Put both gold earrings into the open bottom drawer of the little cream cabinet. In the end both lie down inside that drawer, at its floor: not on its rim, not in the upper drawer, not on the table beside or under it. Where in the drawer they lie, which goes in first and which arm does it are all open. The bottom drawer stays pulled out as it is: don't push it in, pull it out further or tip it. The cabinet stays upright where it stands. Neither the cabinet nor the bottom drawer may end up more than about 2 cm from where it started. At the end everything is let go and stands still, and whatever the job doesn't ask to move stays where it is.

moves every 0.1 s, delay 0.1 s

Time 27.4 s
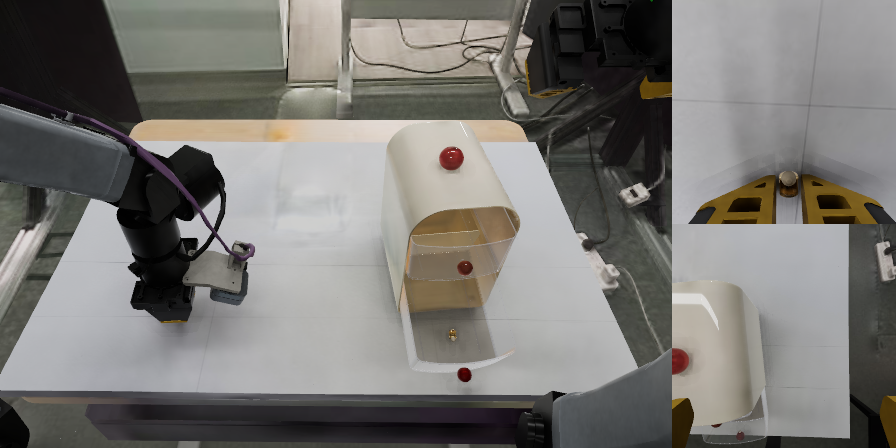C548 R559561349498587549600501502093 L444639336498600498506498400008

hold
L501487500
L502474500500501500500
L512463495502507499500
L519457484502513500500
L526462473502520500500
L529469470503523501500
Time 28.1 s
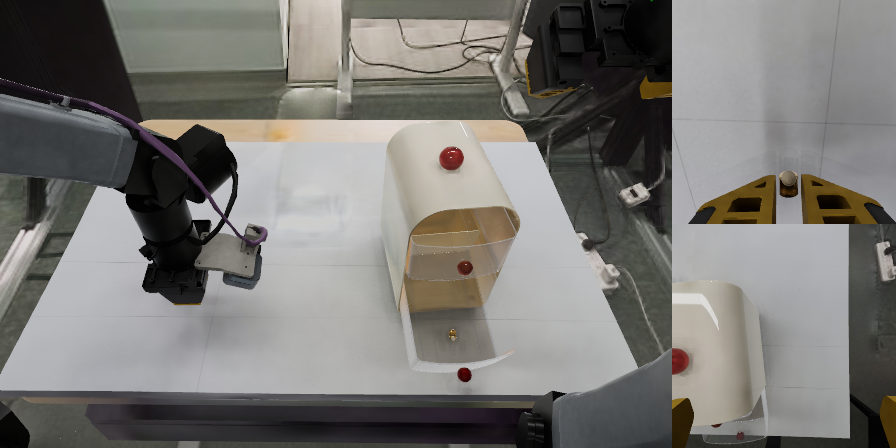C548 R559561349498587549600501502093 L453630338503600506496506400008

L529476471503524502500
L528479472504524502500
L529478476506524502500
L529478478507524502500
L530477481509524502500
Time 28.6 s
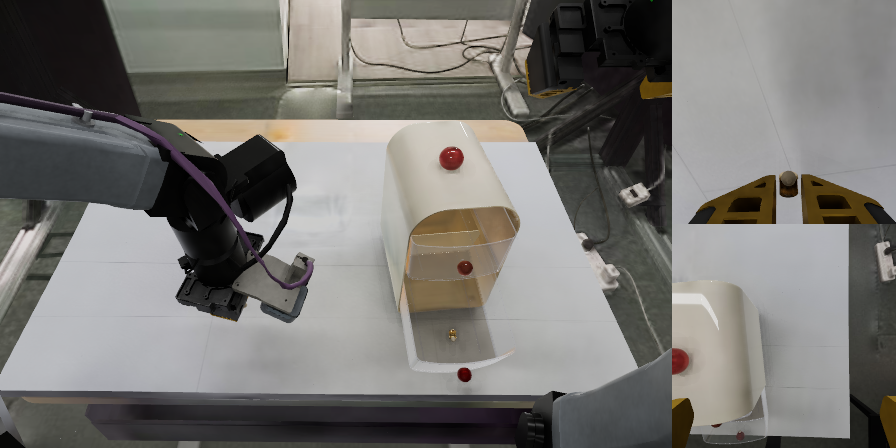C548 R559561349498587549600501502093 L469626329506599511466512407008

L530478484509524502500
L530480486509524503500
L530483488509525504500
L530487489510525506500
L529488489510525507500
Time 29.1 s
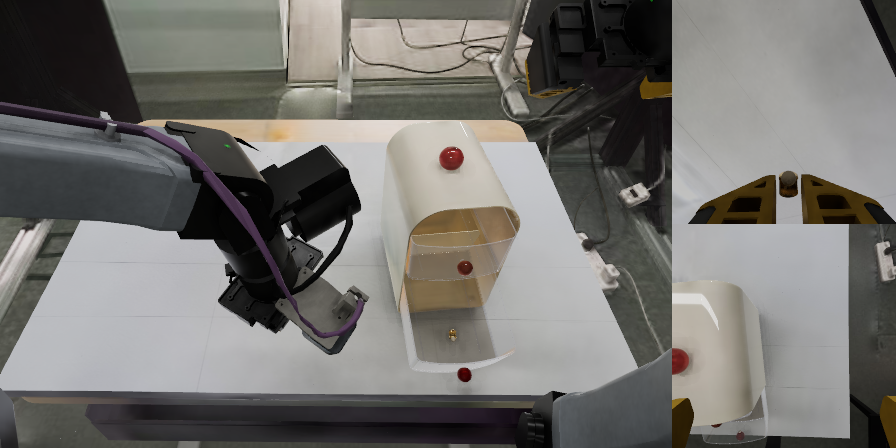C548 R559561349498587549600501502093 L486620324512597520440523423008

L530487491511525507500
L530486492511525507500
L529486493511525508500
L529486494512525509500
L528486494512525509500
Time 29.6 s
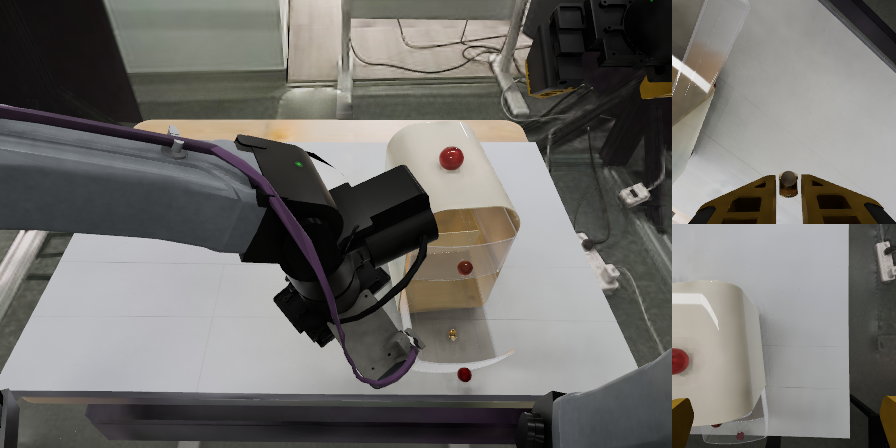C548 R559561349498587549600501502093 L503616321516594529420530448008

L527487495513525510500
L526487495513525511500
L524488496513524512500
L512491497510518511500
L507492497509516512500
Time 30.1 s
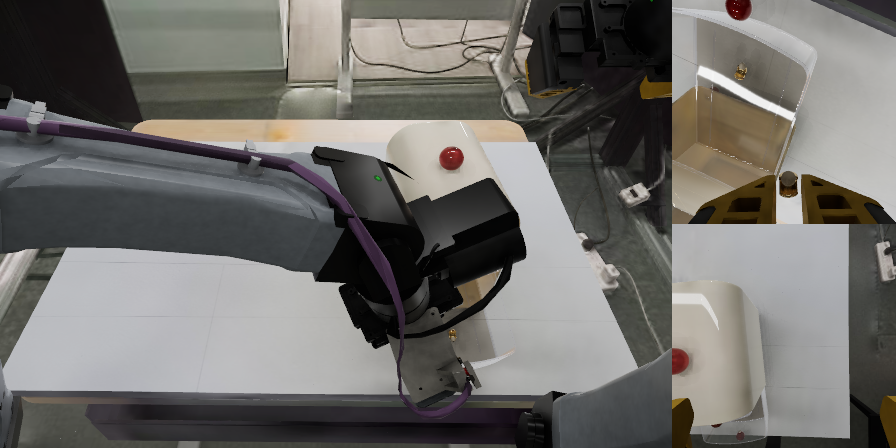C548 R559561349498587549600501502093 L518613319522590537409532474008

L505493498509514512500
L507492498508514511500
L504494496507513511500
L500495497506511511500
L498495497506509510500
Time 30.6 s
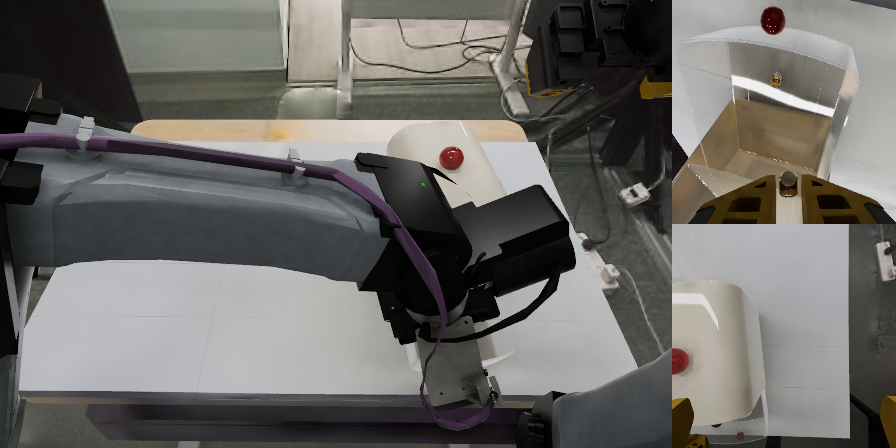C548 R559561349498587549600501502093 L526611319523588542405529492008

L497496497505508510500
L496496497505508509500
L496496497505508509500
L496496497505508509500
L496496497504506509500
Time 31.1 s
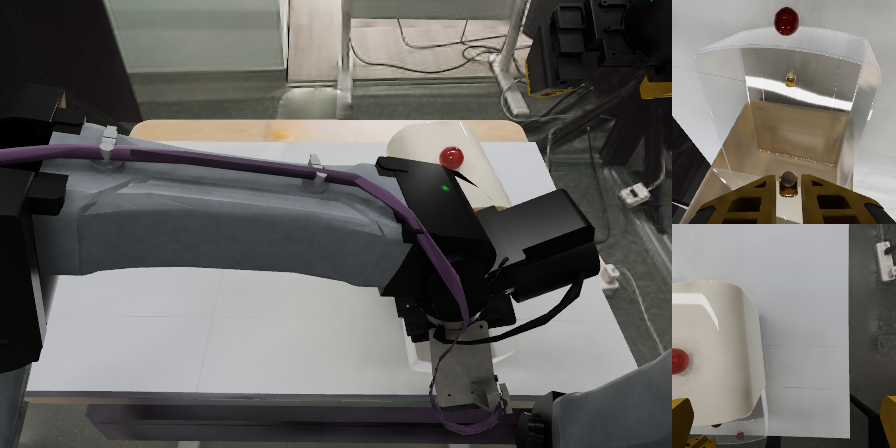C548 R559561349498587549600501502093 L530610319524587544404526499008

L493497497503505508500
L490498498502504508500
L488499498502503508500
L488499498502503507500
L488499498502502507500
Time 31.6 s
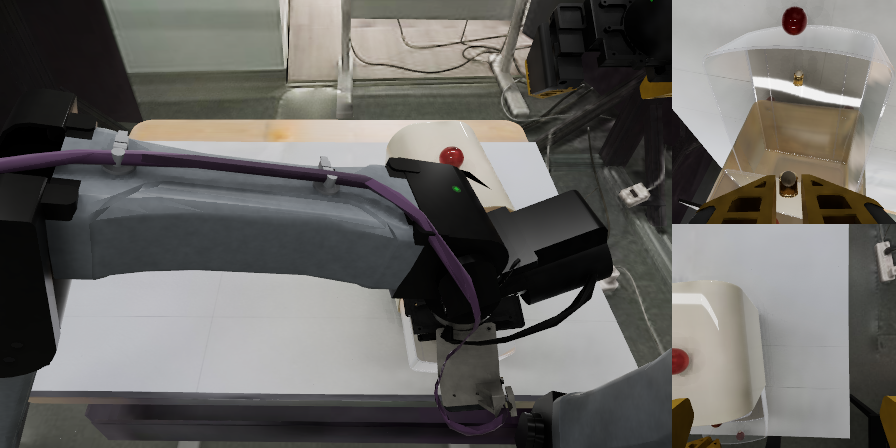C548 R559561349498587549600501502093 L531609319523587545403525502008

L490499498501502506500
L492498498501502504500
L495498499
L498497499
L499497499
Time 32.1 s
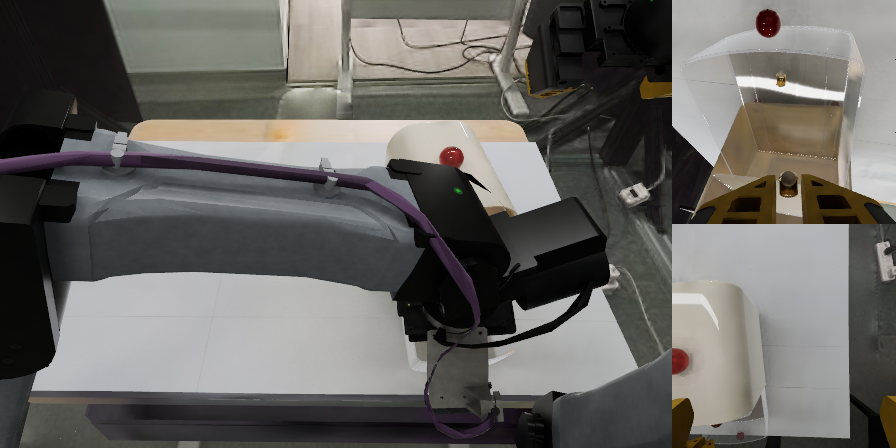C548 R559561349498587549600501502093 L528610318519587545402519505008

L499497500
L500497500
L500497500
L500497500
L500497500
L500497500
L500497500
L500497500
L500498500
L502502502
L504506504501499499500
L508516509503499499500
L513526514504498499500
L518536519505498499500
L520544521504499500500
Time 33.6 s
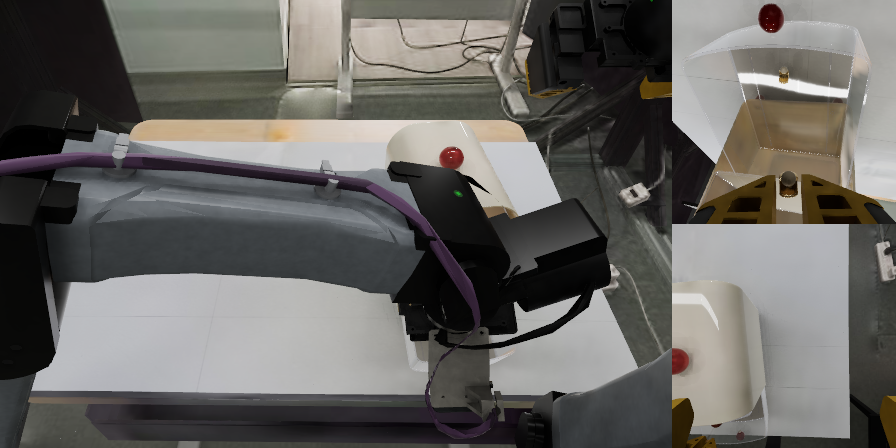C548 R559561349498587549600501502093 L530610320521585548402521505008

L518548520504499501500
L515543520503499501500
L512537519
L511533517
L509532515
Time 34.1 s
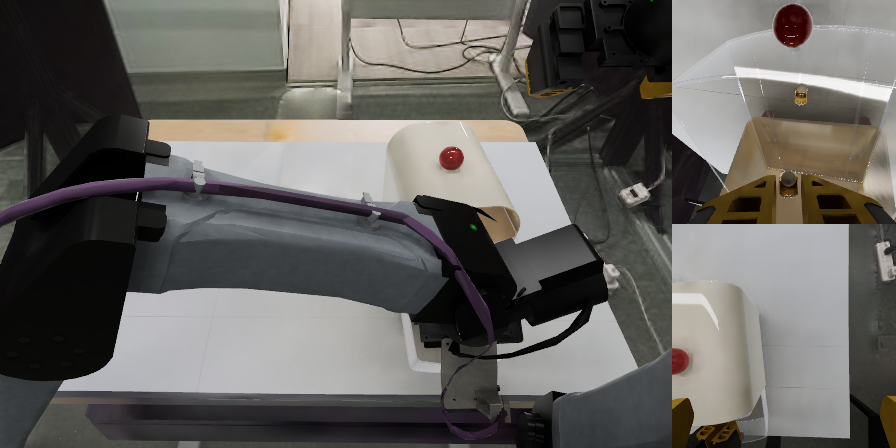C548 R559561349498587549600501502093 L534619323521584550402520506008

L508531514
L508527512
L508526512
L508526513
L509526513
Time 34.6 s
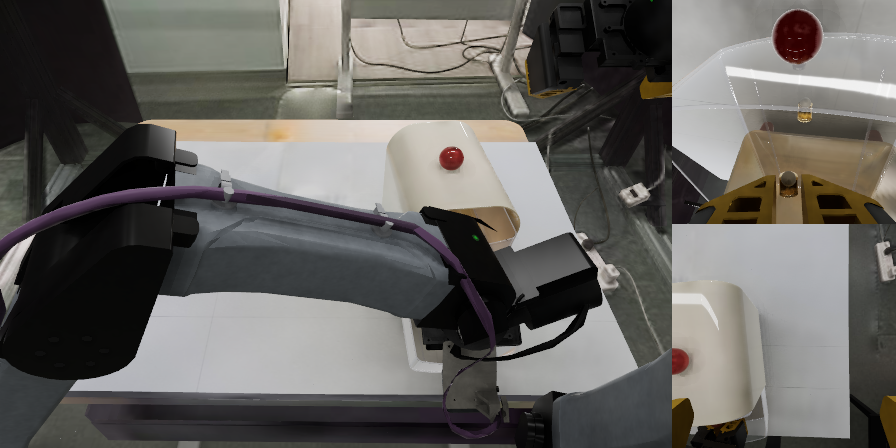C548 R559561349498587549600501502093 L535624325520584550402520506008

L508523513
L508520512500498500514
L508517510500498499510
L508515510500499499505
L507516509
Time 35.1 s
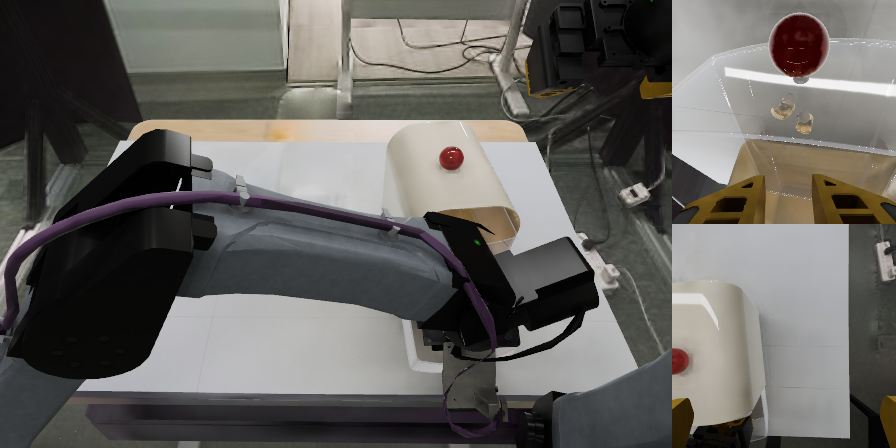C548 R559561349498587549600501502093 L536626326520584550402519506019

L507516509
L505514508
L504509504
L503502501
L503498499
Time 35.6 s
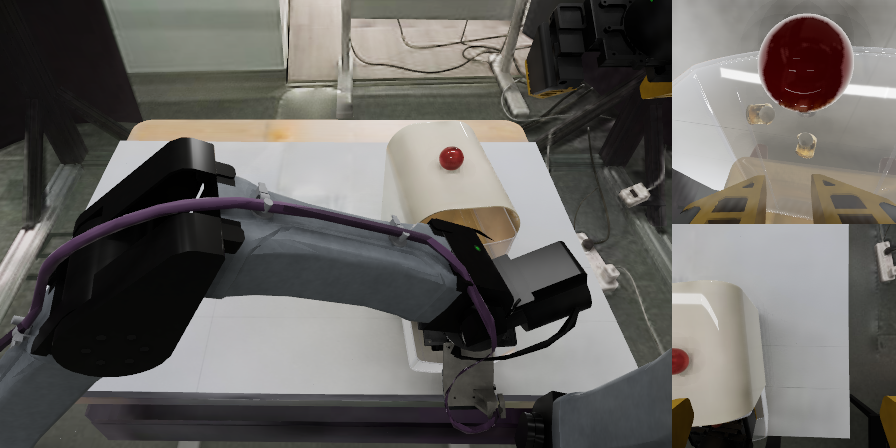C548 R559561349498587549600501502093 L537630328519584550402519505018

L502498499
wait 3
L497494494
L494489490500500501500
L490481486
L485472484
L481461480
L477452478
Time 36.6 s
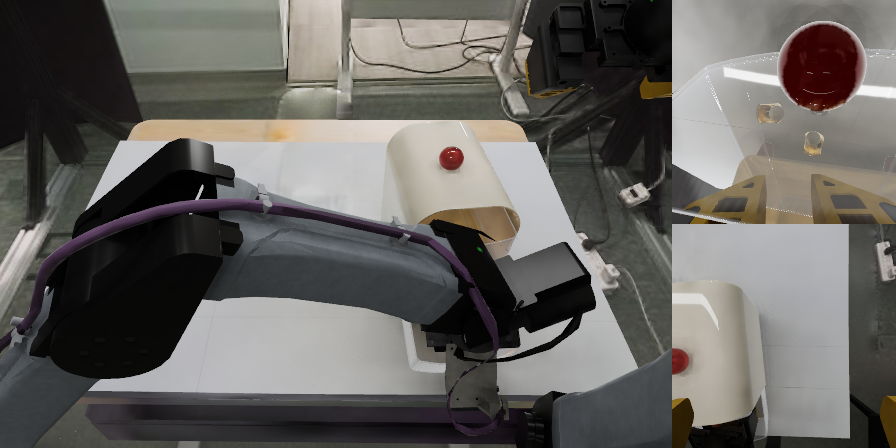C548 R559561349498587549600501502093 L537628326520584550402519506018

L470443475498499501500
L465441473496499502500
L463446472494499504540
L464451472493499504540
L472465478494499503540
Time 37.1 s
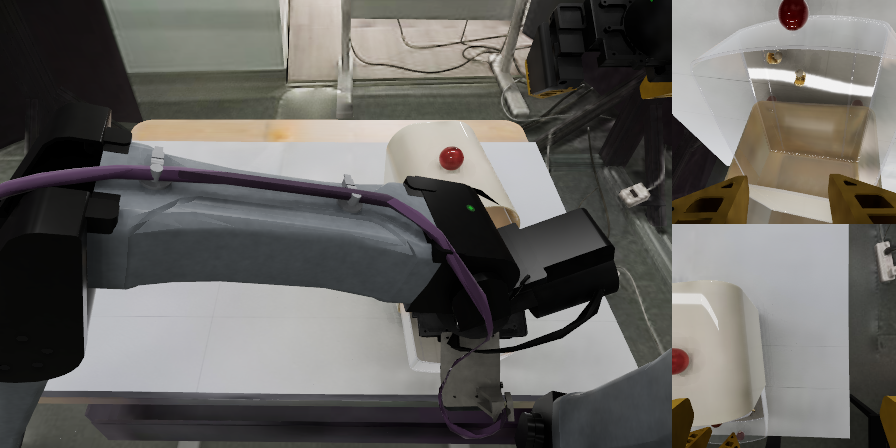C548 R559561349498587549600501502093 L531610319521585548402520507057

L479476484495499502535
L483484489496498502526
L486486491497498501509
L488485491
L489486492
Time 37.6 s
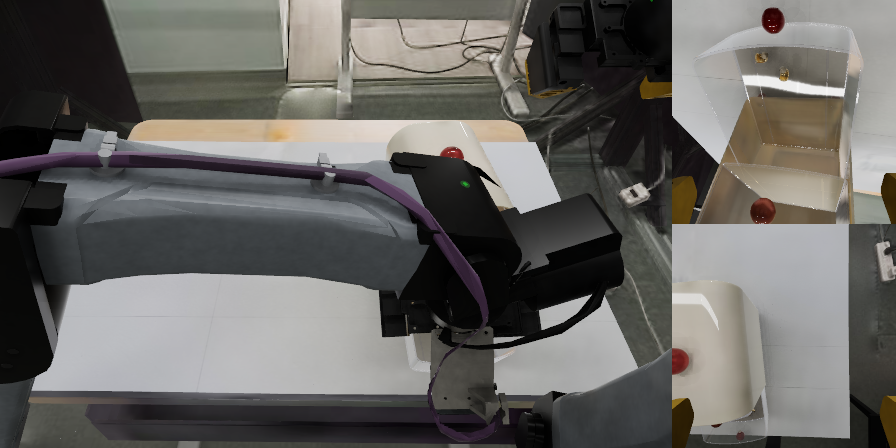C548 R559561349498587549600501502093 L528607317518587546402518505092

L491487493
L494488494
L497494497
hold
L500504500
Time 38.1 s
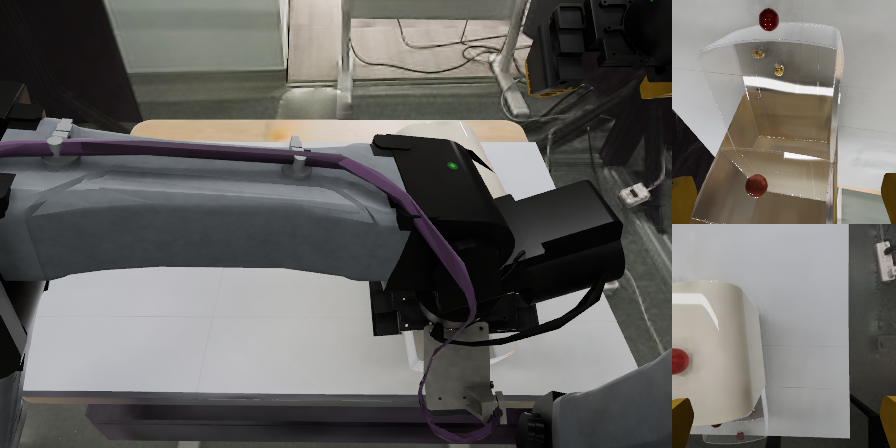C548 R559561349498587549600501502093 L526602315519587545402520504092

L501504501
L501503501
L501503501
L501503500
L501503500
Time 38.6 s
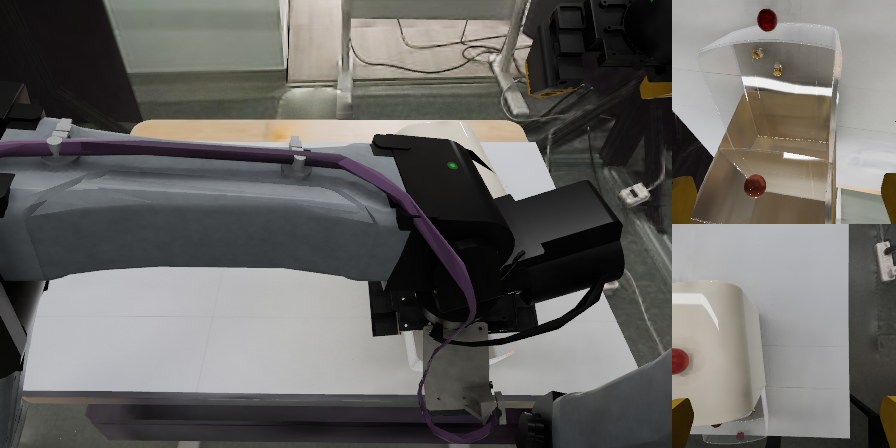C548 R559561349498587549600501502093 L526602315519587545402519504092

L501503500
L501503500
L501503500
L501503500
L501503500
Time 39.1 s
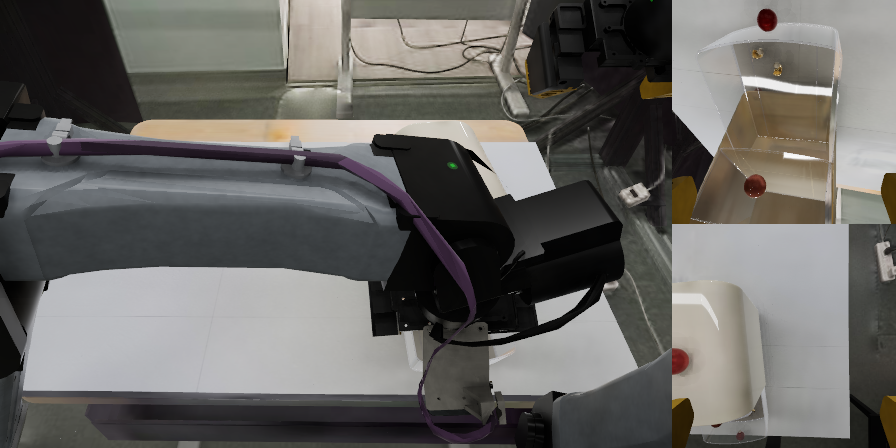C548 R559561349498587549600501502093 L526602315519587545402519504092

L501503500
L501503500
L501503500
L501503500
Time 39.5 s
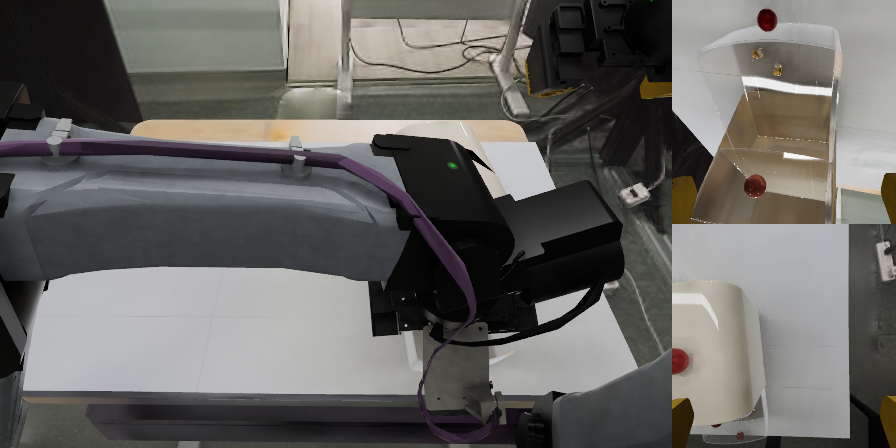C548 R559561349498587549600501502093 L526602315519587545402519504092

L501503500
L500503500
L500503500
L500503500
done
